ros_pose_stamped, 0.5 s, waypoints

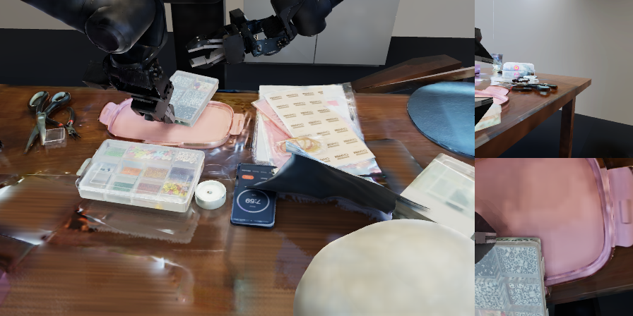R 274 -37 30, -51 17 -85, -79 31 53, 0. L 89 10 87, 28 -95 -14, -10 12 -99, 36. Camera 1117 117 613, -77 0 -64, 0 100 0
right_pose: {position: {x: 0.2738, y: -0.0371, z: 0.0296}, orientation: {x: 0.542, y: -0.793, z: -0.221, w: 0.167}}
right_gripper: {position: 0.0000}
left_pose: {position: {x: 0.0894, y: 0.0100, z: 0.0866}, orientation: {x: -0.132, y: 0.745, z: -0.650, w: 0.073}}
left_gripper: {position: 0.0361}

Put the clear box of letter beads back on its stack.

right_pose: {position: {x: 0.2972, y: -0.0474, z: 0.0765}, orientation: {x: 0.544, y: -0.797, z: -0.212, w: 0.157}}
left_pose: {position: {x: 0.0660, y: 0.0090, z: 0.0361}, orientation: {x: -0.189, y: 0.703, z: -0.677, w: 0.112}}
left_gripper: {position: 0.0403}
